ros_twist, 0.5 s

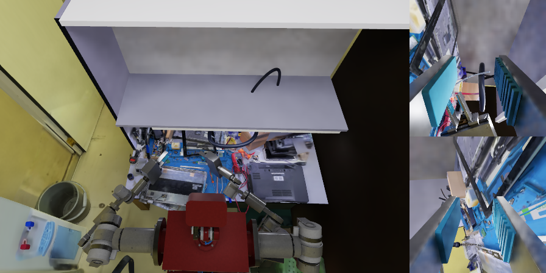R 510 40 95, 66 62 -42, -30 -29 -91, 30. L 474 243 160, 86 -51 -5, 7 1 100, 33. Camera -91 -9 1328, 51 3 -86, 3 -100 -1

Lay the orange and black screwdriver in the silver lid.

right_twist: {linear: {x: -0.009, y: 0.001, z: 0.021}, angular: {x: -0.01, y: 0.00, z: -0.01}}
right_gripper: {position: 0.027}
left_twist: {linear: {x: 0.000, y: 0.000, z: 0.000}, angular: {x: 0.00, y: 0.00, z: 0.00}}
left_gripper: {position: 0.034}
